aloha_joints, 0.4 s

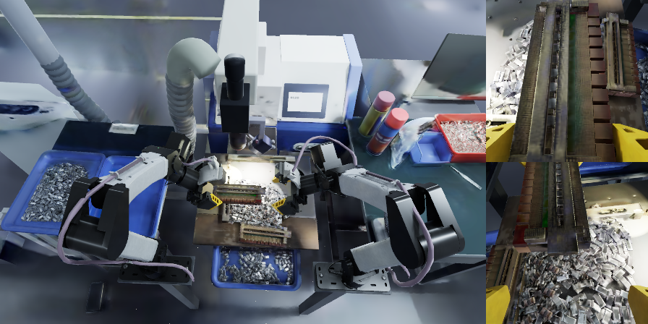R joints 20 81 36 -18 -52 -51, 217 -62 102, 0 84 -55, 100 -5 -8, 85. L joints -12 79 43 -43 48 70, 207 111 110, -3 -75 -66, -100 -2 7, 62. Camera -187 22 871, 55 2 -83, 4 -100 0
[-0.209, 1.374, 0.745, -0.756, 0.846, 1.228, 0.66, 0.341, 1.415, 0.635, -0.315, -0.901, -0.898, 0.90]

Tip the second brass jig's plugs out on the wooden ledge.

[-0.167, 1.330, 0.828, -0.870, 0.891, 1.300, 0.49, 0.255, 1.052, 0.346, -0.520, -0.837, -1.113, 0.90]
